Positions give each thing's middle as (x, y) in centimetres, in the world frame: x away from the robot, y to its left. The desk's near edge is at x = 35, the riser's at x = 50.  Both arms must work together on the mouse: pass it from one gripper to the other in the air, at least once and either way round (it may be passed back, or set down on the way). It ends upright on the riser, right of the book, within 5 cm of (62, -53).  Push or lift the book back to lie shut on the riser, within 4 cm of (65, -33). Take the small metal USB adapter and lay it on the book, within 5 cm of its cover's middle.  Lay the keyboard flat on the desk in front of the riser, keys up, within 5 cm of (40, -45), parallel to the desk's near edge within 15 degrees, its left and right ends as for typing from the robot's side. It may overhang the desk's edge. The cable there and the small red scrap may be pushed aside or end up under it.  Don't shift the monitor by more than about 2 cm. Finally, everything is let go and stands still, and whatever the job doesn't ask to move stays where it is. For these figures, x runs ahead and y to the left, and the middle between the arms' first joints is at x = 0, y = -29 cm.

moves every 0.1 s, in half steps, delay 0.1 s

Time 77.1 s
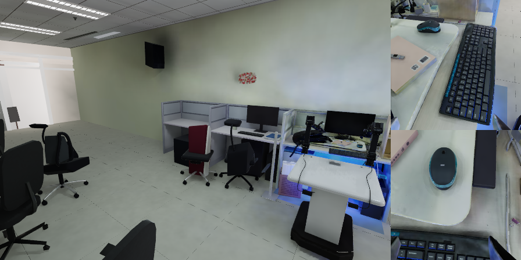C514 R999677821536572560586500449077 L926664873583544466462500408082

R494502499
R494500499
R494500499
hold
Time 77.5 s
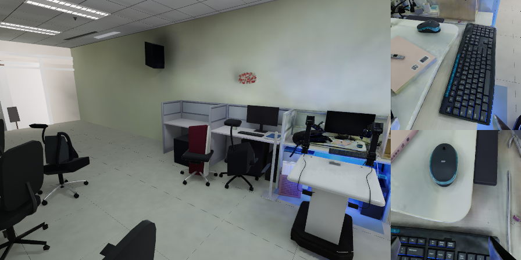C514 R999677821535573559586500450077 L926664873583544466462500408082

hold
hold
hold
hold
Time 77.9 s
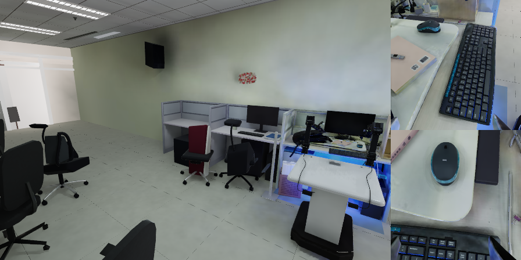C514 R999677821534573559587500450077 L926664873583544466462500408082

hold
hold
hold
hold
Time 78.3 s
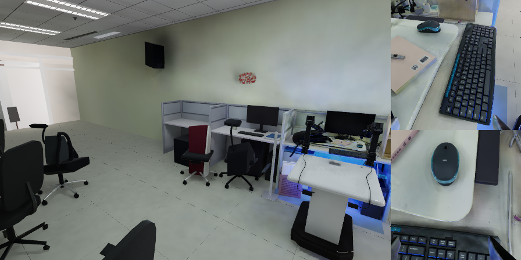C514 R999677821534573560587500450077 L926664873583544466462500408082

hold
hold
hold
hold
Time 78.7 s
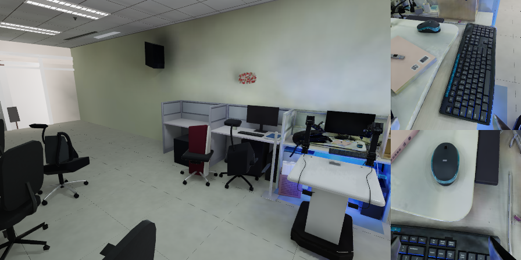C514 R999677821534573560587500450077 L926664873583544466462500408082

hold
hold
hold
hold
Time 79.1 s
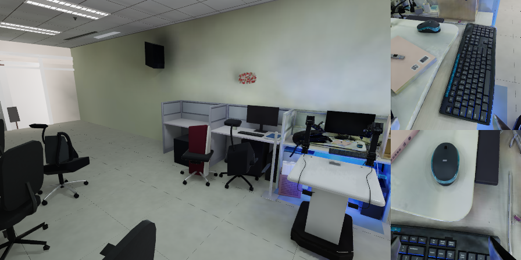C514 R999677821534573560587500450077 L926664873583544466462500408082

done
